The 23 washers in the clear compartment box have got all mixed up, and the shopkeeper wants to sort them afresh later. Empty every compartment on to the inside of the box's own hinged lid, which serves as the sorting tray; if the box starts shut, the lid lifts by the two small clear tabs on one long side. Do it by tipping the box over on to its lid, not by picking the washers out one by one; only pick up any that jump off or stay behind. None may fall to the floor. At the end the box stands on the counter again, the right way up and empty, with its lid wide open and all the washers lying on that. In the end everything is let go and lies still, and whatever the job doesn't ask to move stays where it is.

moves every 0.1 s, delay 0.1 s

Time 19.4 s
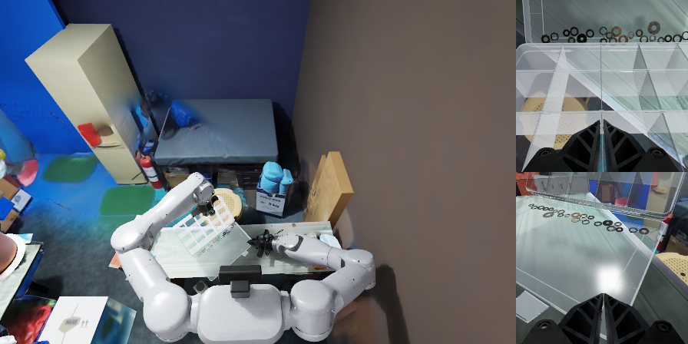C550 R497793380416548526530501596000e602718324 L445765398501600500432501427002e402698334

R519500524499505496500 L494519494487483484498e499502499
R516500522499505496500 L494521491488482483498e494501494
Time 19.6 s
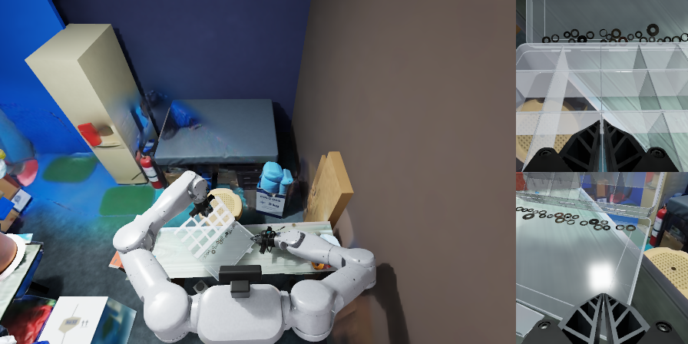C550 R501794385418550528532500595000e602718324 L445768397513599492441501419002e403699334

R514500521499504496500 L489521490489482484498
R512501520498504496500 L491523486490482483498
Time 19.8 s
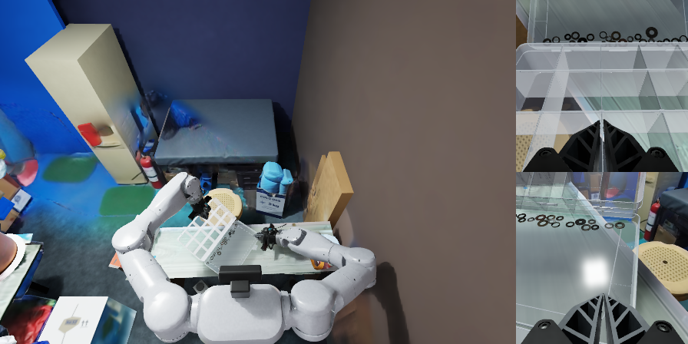C550 R504794388421553530535500594000e602717325 L445772396527595486452501412002e402700332

R509500520499504496500 L495524483492482482498
R507500518499504496500 L497524480493482481498
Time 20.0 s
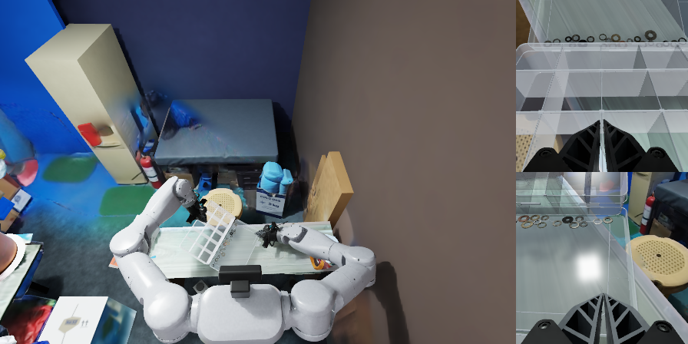C550 R506795391423555531537501593000e602717325 L444775394537592485461501408002e400702330

R507500518498504496500 L498525477493482480498
R506500517498504496500 L501525475495482480498e481512470
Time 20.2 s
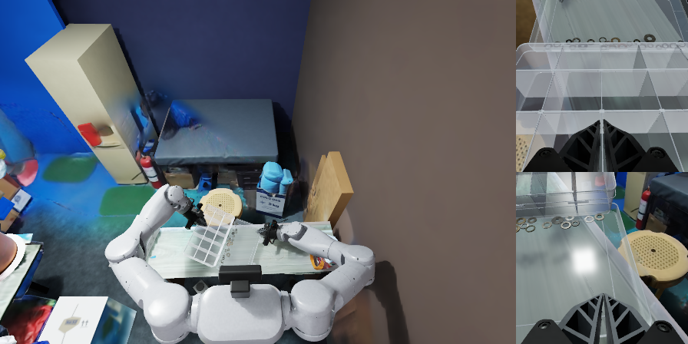C550 R507795394425558532540500592000e601716326 L444780391551585487474501404002e396706326

R504500517499503496500 L503525474496483481498e482511468
R502499514499503497500 L503522475497486485498
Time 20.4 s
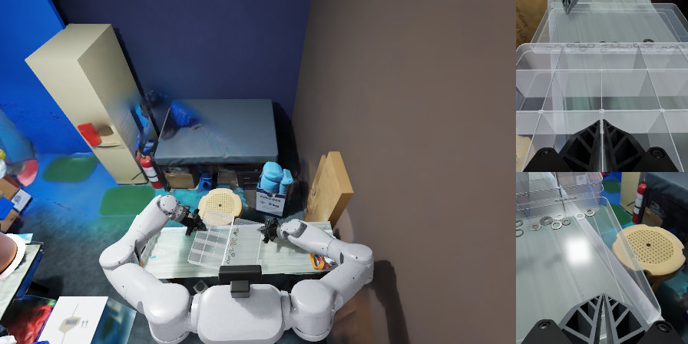C550 R509796398429562533542500591000e600716328 L446785385568573494490501401002e392709318

R502499513499503498500 L504519478498489487498
R501499509 L504511486499493490498
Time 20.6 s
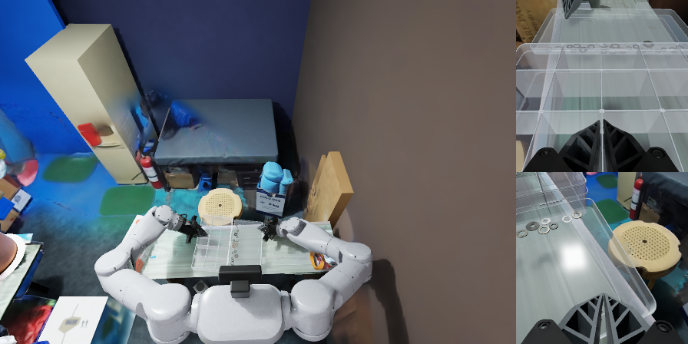C550 R509796400431564534544500590000e599716329 L446789381575566500499501400002e390711313

R501499507 L502508491499495494498
R500498504 L502502497500497497498
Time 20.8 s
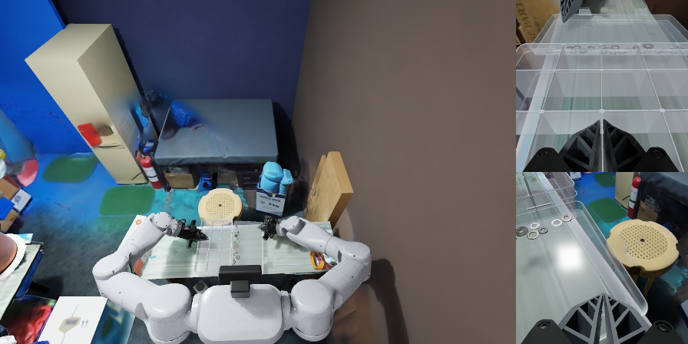C550 R509797402431564534545500589000e599716329 L447792379579562503504500400002e389713310

R500498503 L500500498
R500498502
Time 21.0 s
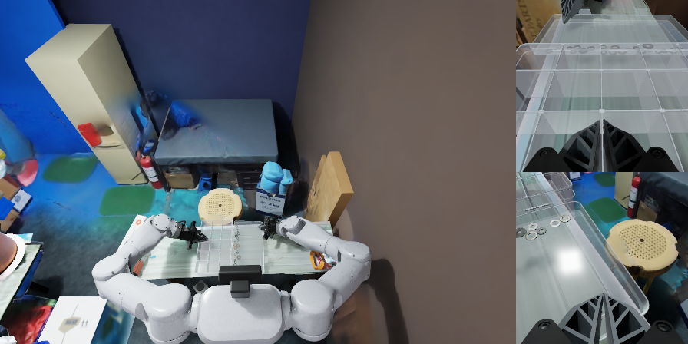C550 R509797402431564534545500589000e598716330 L448792378579561504505500400002e388713310

R500498502
R501498502
R501498502
R501498501
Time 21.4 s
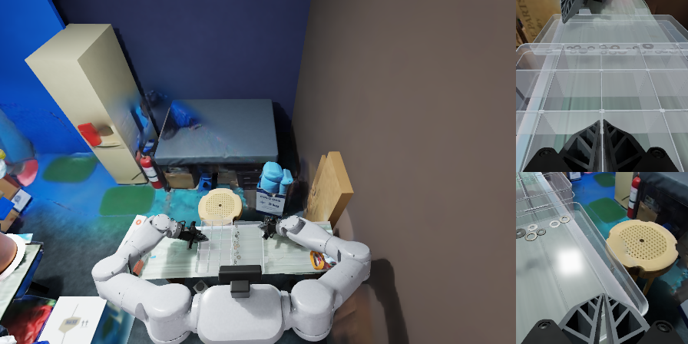C550 R509796402431564534545500589000e598716330 L447792378579561504505500400002e388713309

hold
hold
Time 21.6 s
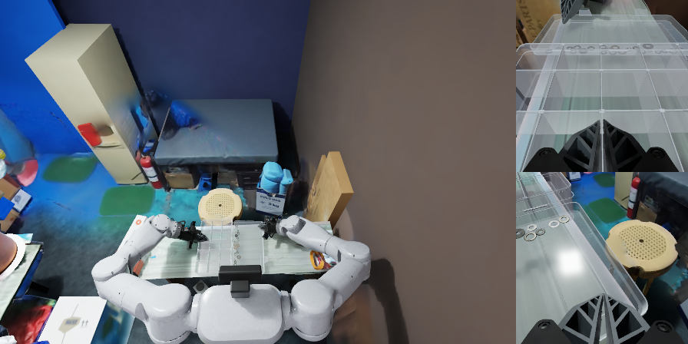C550 R509796402431564535545500589000e598716330 L447792378580560504505500400002e388713309

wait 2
R500502500 L500502500
R500505500 L500504500
R499506500 L501506500
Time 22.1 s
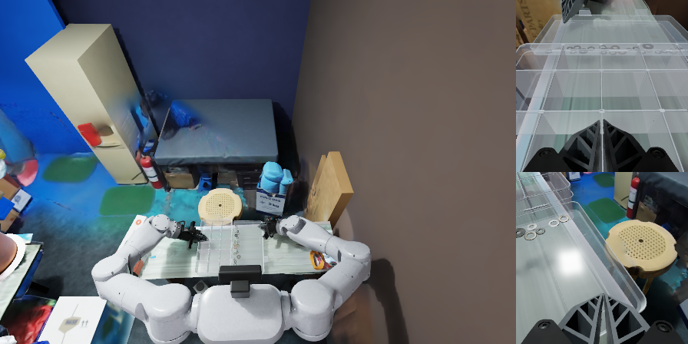C550 R510796403431564535545500589000e598716330 L447792378580560504506500400002e388713309

R499506499 L502505499
R499506498 L502505499
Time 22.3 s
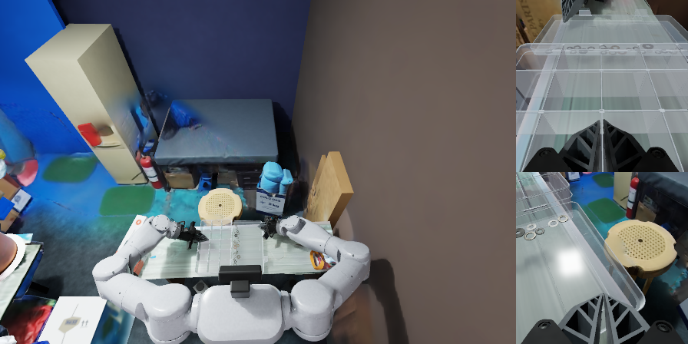C550 R509797403431564535545500589000e598717330 L447793378580560505506500400002e389713310

R500507498 L501505499
R500508498 L502506499
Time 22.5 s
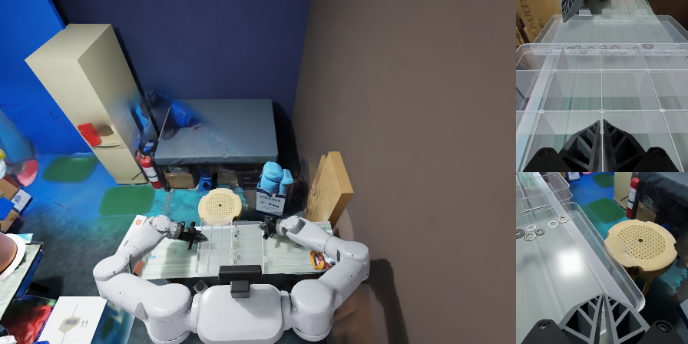C550 R509798403431564535545500589000e598717330 L447794378580560505506500400002e389714310

R500506498 L502505499
R499506498 L501506499
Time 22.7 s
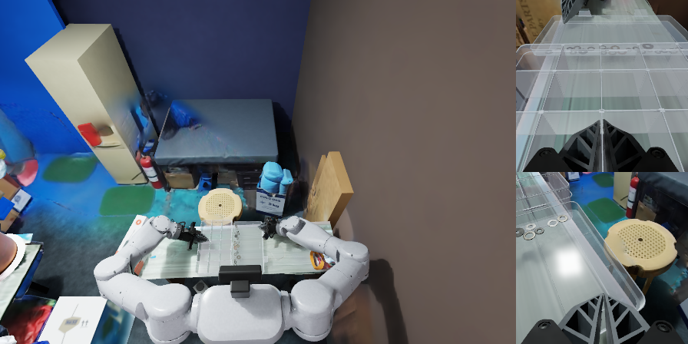C550 R510799403431564535546500589000e597717330 L447794378580560505506500400002e389714310

R499507498 L500507499
R500500500 L500500500500500500498
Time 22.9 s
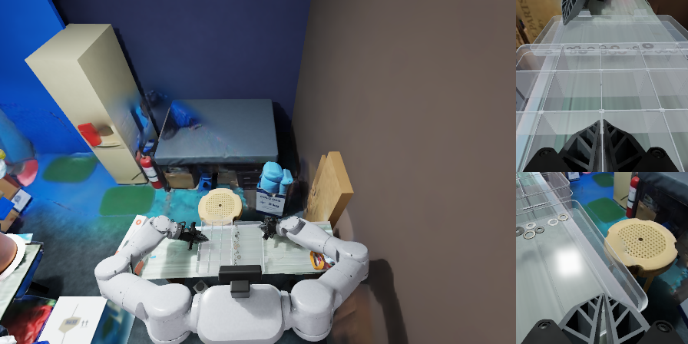C550 R509799403431564535546500589000e597718330 L447795379580559505506501400002e389714310

R500500500 L500500500
hold
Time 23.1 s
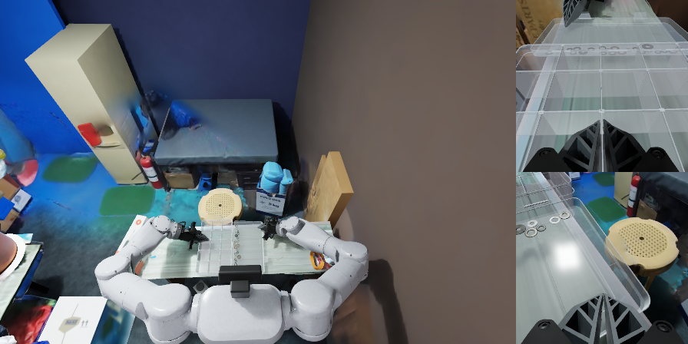C550 R509799403431564535545500589000e597718330 L447795379580559505506501400002e389714310

hold
hold
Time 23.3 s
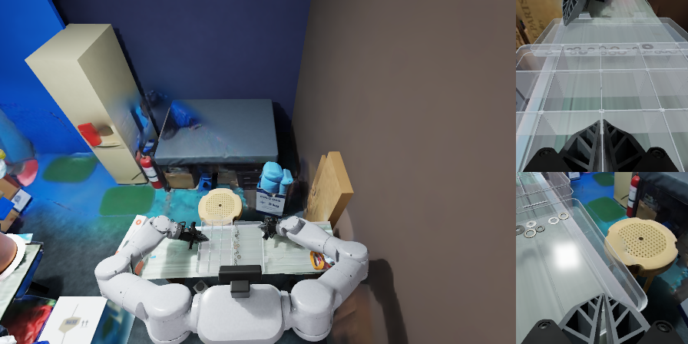C550 R510799403431564535545500589000e597718330 L447795379580559505506501400002e389714310

hold
R500499499500500500520 L499499500500500500523
R501498499500500500520 L499497500500500500523
R504489498500500500514 L495488499500500500516
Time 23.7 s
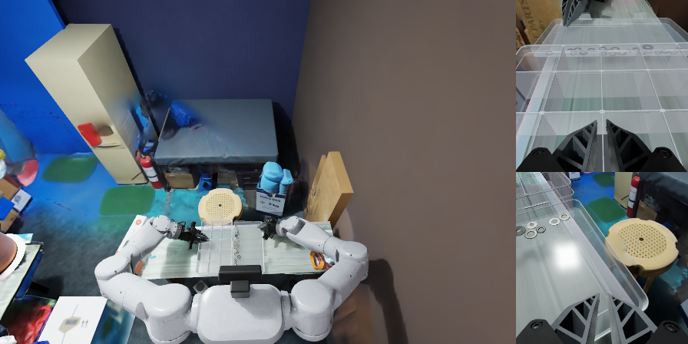C550 R509799403431564535545500589006e597718330 L447794379580559505506501400008e389714310

R507481497 L491480498
R511469497 L486469500
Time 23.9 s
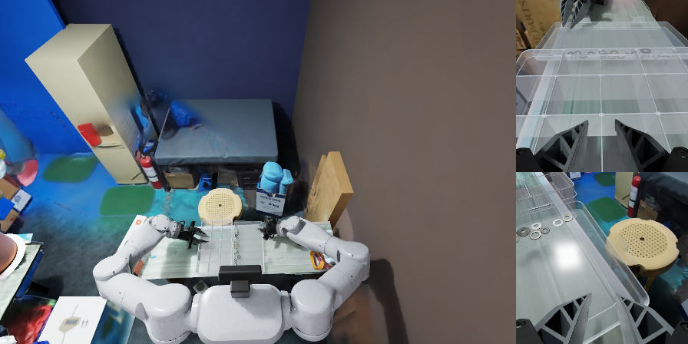C550 R510797402431564534545500589020e599716329 L447791378581559505506500400023e388713309

R514462496 L484462499
R515458496 L482458500
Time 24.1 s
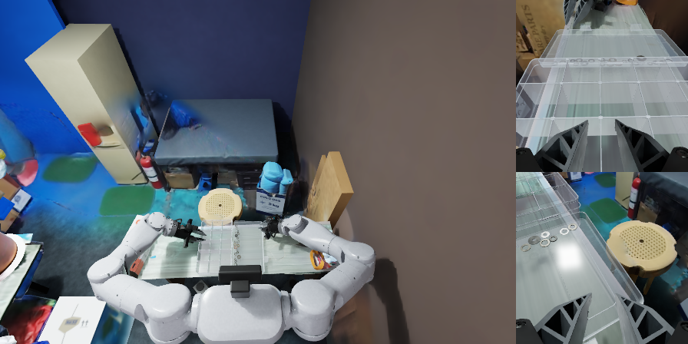C550 R512791401431564534545501589020e602713327 L444784378581559505506500400023e386710307

R515458496 L481458500
R510474498 L489475501
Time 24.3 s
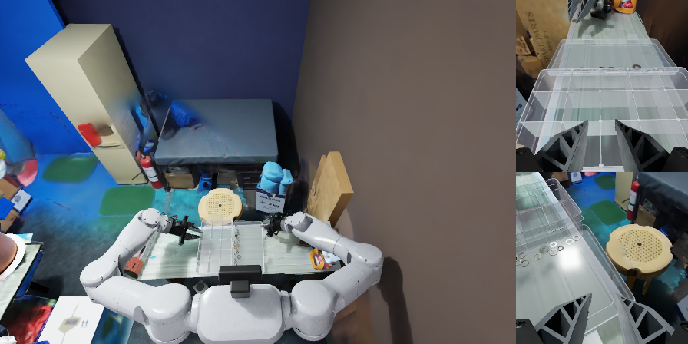C550 R514785400431564534545501589020e604710325 L441778378581559505506500400023e385707305

R505490501 L496493501
L500502498
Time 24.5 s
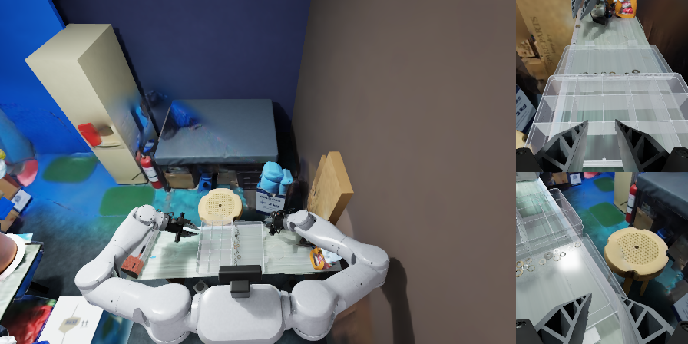C550 R516778400431564535545500589020e607707323 L438771379581559505506501400023e384705303

L500502498
L500502498
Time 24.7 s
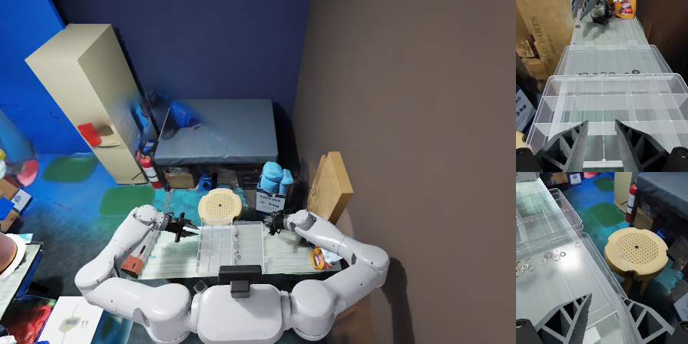C550 R516778400431564535545500589020e607707322 L439771379581559505506501400023e384705303

L499502498
L499502499
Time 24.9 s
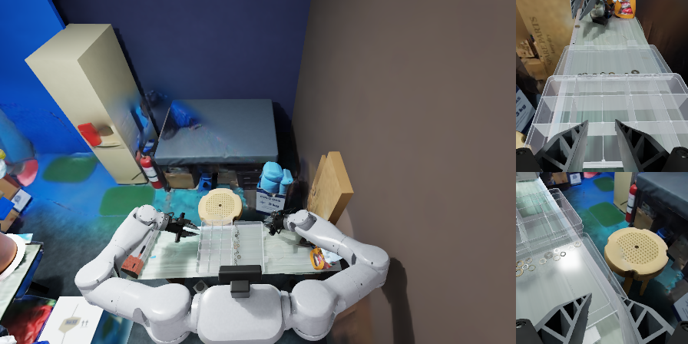C550 R516778399431564535545500589020e607707322 L439771378581559505506501400023e384705303

hold
hold
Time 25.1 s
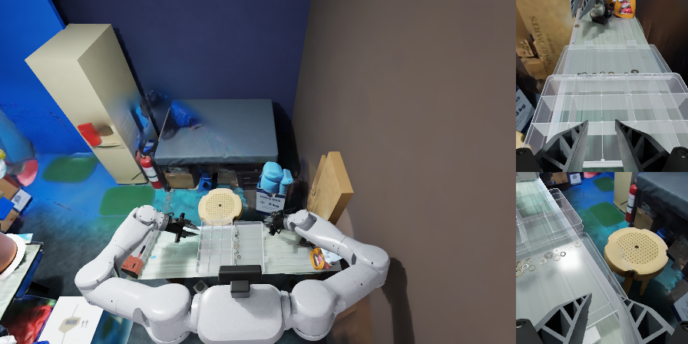C550 R516778399431564535545500589020e607707322 L439772378580559505506501400023e384705303

hold
hold
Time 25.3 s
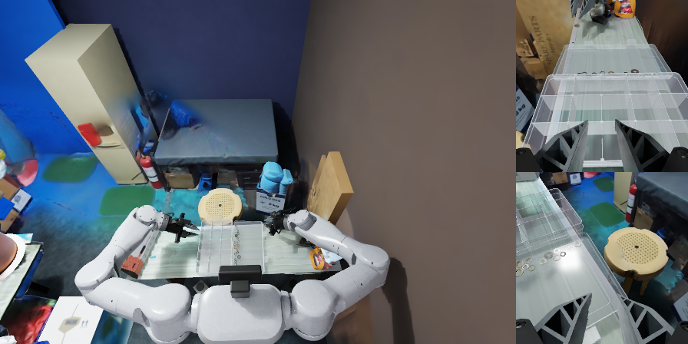C550 R516778399431564535545500589020e607707322 L439772378580559505506501400023e384705303

hold
hold
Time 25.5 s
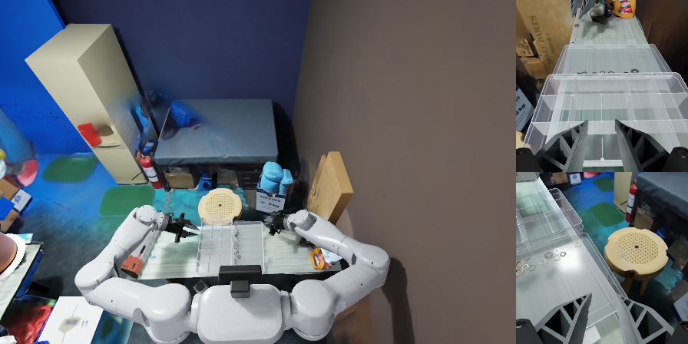C550 R516778399431564535545500589020e607707322 L438772378580559505506501400023e384705303

hold
hold
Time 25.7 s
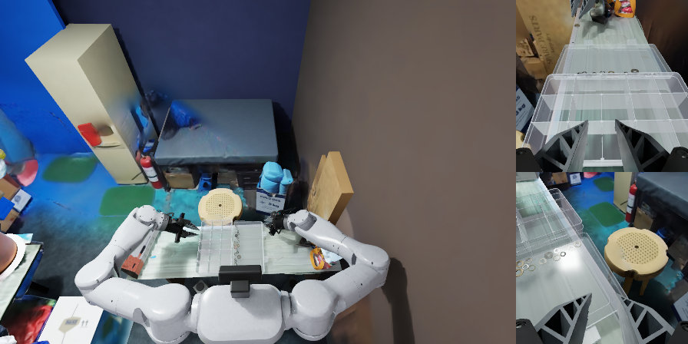C550 R516778399431564535545500589020e607707322 L438772378580559505506501400023e384705303

done
